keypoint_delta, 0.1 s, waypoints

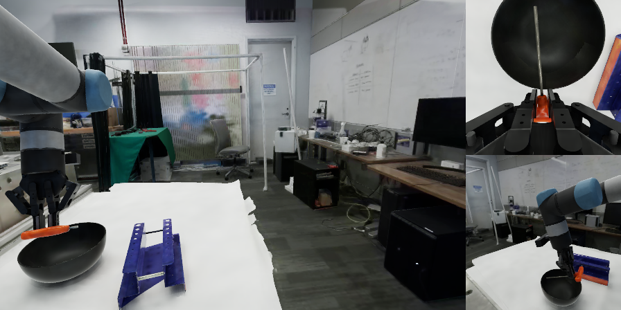R -406 229 445, 10 94 -32, 96 0 29, 13. Camera 367, -1 21 98, 100 4 0

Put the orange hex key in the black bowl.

R495506492512499501487499493
